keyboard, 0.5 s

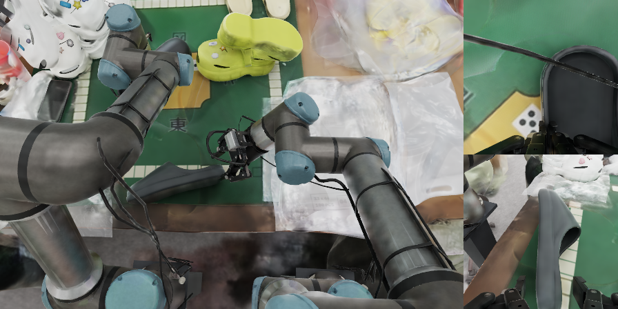R -57 859 262, -64 75 -19, -29 0 96, 59. L -280 932 562, 0 100 0, -74 0 67, 6. Camera 975, -2 94 33, 100 2 0

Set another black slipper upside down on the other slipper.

R> a16 f26 s5 i2 e1 l1 L> a10 r17 s24 e1 x6
